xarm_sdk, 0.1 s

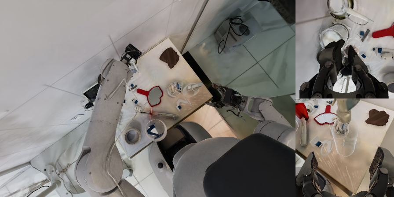R 234 -258 133, 78 54 -31, 57 -82 0, 101. L 564 37 189, 25 -17 -95, -92 -33 -19, 6. Camera 313 74 995, 9 -6 -99, -57 -82 0
right.set_servo_cartesian([234.3, -257.7, 133.0, -179.8, -71.8, 34.4])
right.set_gripper_position(709)
left.set_servo_cartesian([564.3, 36.6, 188.8, -168.9, -14.0, -72.9])
left.set_gripper_position(42)

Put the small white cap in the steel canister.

right.set_servo_cartesian([234.4, -257.6, 133.1, -179.7, -71.8, 34.4])
right.set_gripper_position(704)
left.set_servo_cartesian([579.2, 72.1, 178.5, -168.2, -11.8, -77.5])
left.set_gripper_position(0)
